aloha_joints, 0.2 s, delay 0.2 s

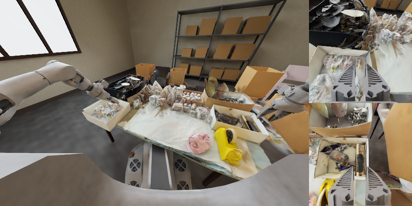R joints 69 -80 -163 -63 103 -70 0, 164 -685 180, 23 -10 -97, -41 -91 0, 49. L joints 29 70 48 -86 -64 64 -24, 386 368 150, 48 -29 -83, -38 -92 10, 40. Base. Camera -234 23 587, 81 0 -58, 0 -100 -1
[0.504, 1.215, 0.838, -1.508, -1.113, 1.116, -0.412, 0.33, 1.197, -1.400, -2.846, -1.101, 1.797, -1.227, -0.007, 0.41, 0.000, 0.000, 0.000]

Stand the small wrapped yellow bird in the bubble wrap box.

[0.234, 1.386, 1.032, -1.639, -0.986, 1.326, -0.594, 0.33, 1.197, -1.400, -2.846, -1.101, 1.797, -1.227, -0.007, 0.42, 0.000, 0.000, 0.000]
